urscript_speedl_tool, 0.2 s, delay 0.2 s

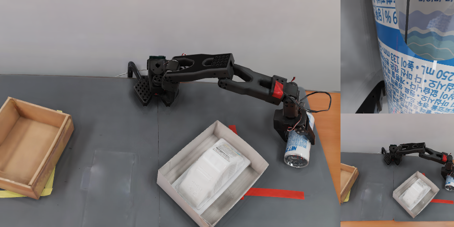R 353 656 385, 35 93 -14, 87 -38 -31, 50. Camera 686, 8 83 56, 100 -9 0

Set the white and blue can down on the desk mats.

speedl(in_tool([-0.035, -0.033, -0.117, 0.21, -0.03, -0.01]), a=5)
rq_move(187)
